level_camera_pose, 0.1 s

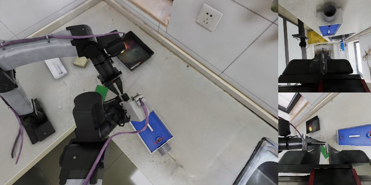R -54 487 172, 47 52 71, 49 52 -70, 26. L -67 528 206, 38 77 -51, 86 -9 51, 5. Camera 725, 0 92 38, 100 0 0
R487622293547552571549552430026 L483632301538577449586491551005

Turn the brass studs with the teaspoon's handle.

R486622293547552571549552430000 L483632301538577449586491551000
